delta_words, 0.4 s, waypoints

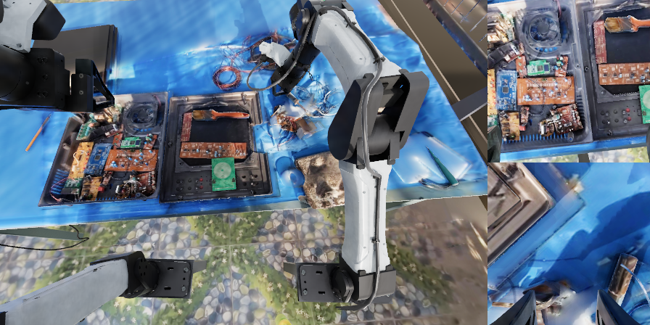R 108 472 469, -25 95 20, 60 -1 80, 42. L -267 246 226, 1 89 46, 100 1 -4, 98. Camera 547, -1 91 42, 100 1 0

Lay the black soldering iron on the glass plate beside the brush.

R right 49 down 8 away 26 tipaway 2 cw 19 tipleft 1 open 1 L tipaway 0 open 1
